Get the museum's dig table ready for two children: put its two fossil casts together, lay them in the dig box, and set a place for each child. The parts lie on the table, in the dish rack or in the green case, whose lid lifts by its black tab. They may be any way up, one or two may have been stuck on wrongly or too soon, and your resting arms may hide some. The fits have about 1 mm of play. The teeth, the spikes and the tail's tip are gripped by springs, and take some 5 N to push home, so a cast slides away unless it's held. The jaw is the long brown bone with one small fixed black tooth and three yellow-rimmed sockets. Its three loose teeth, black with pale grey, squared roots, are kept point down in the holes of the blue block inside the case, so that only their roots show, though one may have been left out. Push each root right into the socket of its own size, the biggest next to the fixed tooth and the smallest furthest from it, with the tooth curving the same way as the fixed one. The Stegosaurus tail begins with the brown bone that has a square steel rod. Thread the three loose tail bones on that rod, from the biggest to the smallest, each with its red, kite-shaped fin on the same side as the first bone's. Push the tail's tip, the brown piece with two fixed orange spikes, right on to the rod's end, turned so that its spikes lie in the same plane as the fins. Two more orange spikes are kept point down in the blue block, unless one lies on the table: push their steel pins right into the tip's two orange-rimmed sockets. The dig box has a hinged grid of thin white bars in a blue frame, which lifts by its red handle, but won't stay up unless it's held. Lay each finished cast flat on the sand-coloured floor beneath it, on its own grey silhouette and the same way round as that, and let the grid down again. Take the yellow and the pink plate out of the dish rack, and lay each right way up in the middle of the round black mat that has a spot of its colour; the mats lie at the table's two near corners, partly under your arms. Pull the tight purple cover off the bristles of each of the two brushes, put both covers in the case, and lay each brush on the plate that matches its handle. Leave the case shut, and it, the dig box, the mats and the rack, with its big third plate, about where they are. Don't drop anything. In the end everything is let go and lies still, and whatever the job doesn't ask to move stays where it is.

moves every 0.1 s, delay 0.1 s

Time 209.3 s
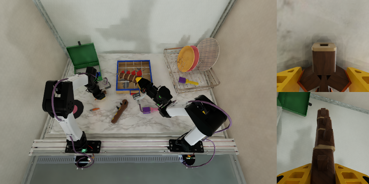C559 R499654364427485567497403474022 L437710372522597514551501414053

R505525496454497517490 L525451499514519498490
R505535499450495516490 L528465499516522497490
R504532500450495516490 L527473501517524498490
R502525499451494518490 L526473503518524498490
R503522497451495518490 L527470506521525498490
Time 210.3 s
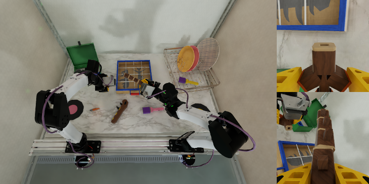C559 R506657361425512565542433562022 L452688378534587536505537407053

R500516488451493519490 L531452514527526497490
R501515487451493520490 L531450514528526497490
R500520487449493519490 L531449514528526497490
R499524487448493519490 L532447514529527497490
R500525485447493519490 L533452513527527497490
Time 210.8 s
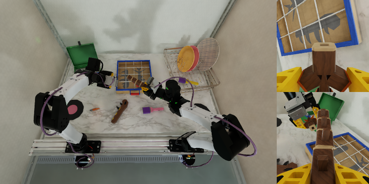C559 R509663359419524553551485585022 L460680381545578544480557420053

R501528482446493518490 L533458512525527498490
R501525482448492519490 L534465502522522499490
R501520482451492520490 L534473492519518500490
R500518483456492518490 L532480487513511499490
R500516483461493515490 L527484485509505497490
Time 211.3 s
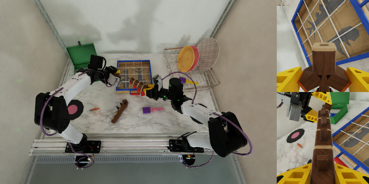C559 R512668357411527538546541579022 L470673383556569546461571441053

R499514485469493511490 L518484489507502497490
R498512487476494509490 L512484493506499497490
R498512490484494505490 L506484498506499498490
R498512492490494502490 L503485498506499498490
R499512493492495501490 L502486499505499498490
